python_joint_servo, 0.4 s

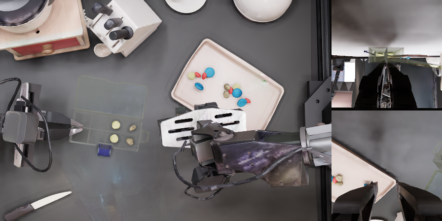R joints 8 11 25 -17 55 -80, 23 -105 58, 22 6 -97, -13 99 3, 26. L joints 4 10 70 10 -54 0, -4 114 36, -9 -90 -44, 100 -10 0, 1. Camera -2 19 702, 4 -12 -99, -1 -99 12
right.servo_j([0.139, 0.186, 0.428, -0.301, 0.962, -1.396])
right.gripper.move(0.026)
left.servo_j([0.067, 0.175, 1.223, 0.178, -0.939, -0.008])
left.gripper.move(0.001)

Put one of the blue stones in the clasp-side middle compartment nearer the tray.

right.servo_j([-0.049, 0.091, 0.587, -0.047, 0.917, -1.379])
right.gripper.move(0.027)
left.servo_j([0.077, 0.185, 1.240, 0.190, -0.931, -0.011])
left.gripper.move(0.000)
